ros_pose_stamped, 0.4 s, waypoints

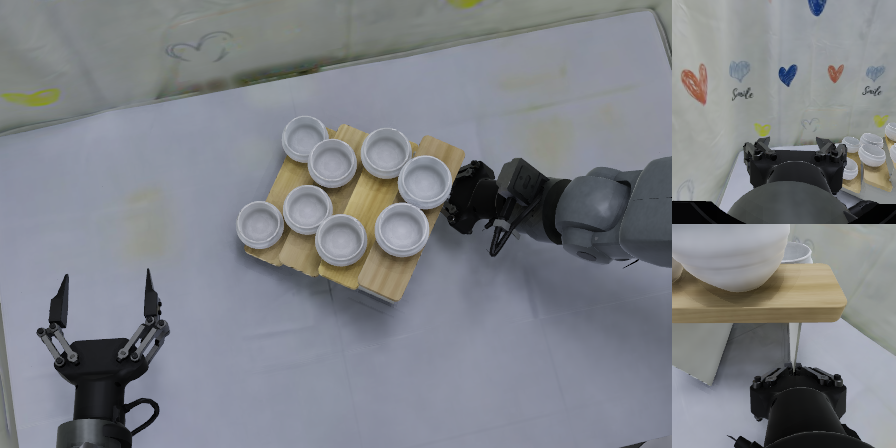R 484 -180 26, 43 52 -74, 80 -60 4, 3. L 411 205 229, 95 -16 -26, -16 -99 1, 89. Camera 159 7 1227, 25 -6 -97, -22 -97 0
right_pose: {position: {x: 0.4842, y: -0.1796, z: 0.0263}, orientation: {x: -0.830, y: -0.426, z: -0.330, w: 0.142}}
right_gripper: {position: 0.0027}
left_pose: {position: {x: 0.4109, y: 0.2052, z: 0.2287}, orientation: {x: 0.791, y: -0.060, z: 0.607, w: 0.052}}
left_gripper: {position: 0.0894}

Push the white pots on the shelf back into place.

right_pose: {position: {x: 0.5223, y: -0.1819, z: 0.0276}, orientation: {x: -0.772, y: -0.526, z: -0.313, w: 0.173}}
right_gripper: {position: 0.0000}
